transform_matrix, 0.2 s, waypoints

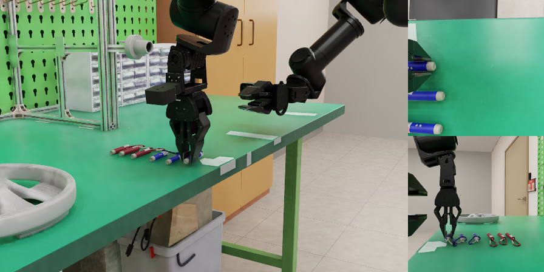R 393 -25 113, 19 98 0, 0 0 -100, 25. L 409 207 18, 1 -3 -100, 100 4 1, 13. Camera -173 1087 297, 51 -83 -22, -85 -53 0
right matrix: 0.982 -0.004 0.190 0.393 -0.190 -0.001 0.982 -0.025 -0.004 -1.000 -0.002 0.113; gripper: 0.025
left matrix: -0.042 0.999 0.013 0.409 0.998 0.043 -0.034 0.207 -0.035 0.012 -0.999 0.018; gripper: 0.013

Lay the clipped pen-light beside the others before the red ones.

right matrix: 0.982 -0.008 0.191 0.393 -0.191 -0.002 0.982 -0.026 -0.007 -1.000 -0.003 0.113; gripper: 0.026
left matrix: -0.044 0.999 0.005 0.406 0.998 0.044 -0.032 0.208 -0.033 0.004 -0.999 0.016; gripper: 0.011
